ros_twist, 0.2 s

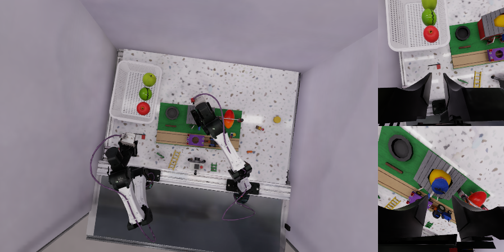R 381 -2 174, 35 26 -90, 59 -81 -1, 53. L 205 338 239, 76 -9 -65, -12 -99 -1, 27. Camera 274 52 1429, 4 1 -100, 13 -99 -1

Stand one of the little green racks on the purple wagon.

right_twist: {linear: {x: 0.001, y: 0.001, z: 0.000}, angular: {x: -0.01, y: 0.00, z: 0.00}}
right_gripper: {position: 0.054}
left_twist: {linear: {x: 0.000, y: 0.000, z: 0.000}, angular: {x: 0.00, y: 0.00, z: 0.00}}
left_gripper: {position: 0.027}
